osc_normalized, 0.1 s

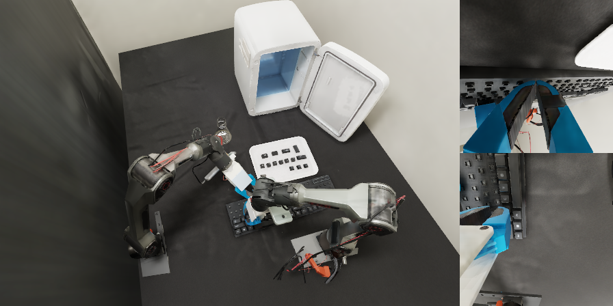R 95 -34 37, 0 2 -100, -96 -26 -1, 13. L 173 -75 31, -39 -55 -73, 64 -74 22, 0. Camera -135 26 955, 48 0 -88, -2 -100 -2

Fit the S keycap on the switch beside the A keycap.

[-0.004, -0.001, 0.002, 0.000, 0.000, 0.000, 0.61, 0.000, 0.000, 0.000, 0.000, 0.000, 0.000, 1.00]
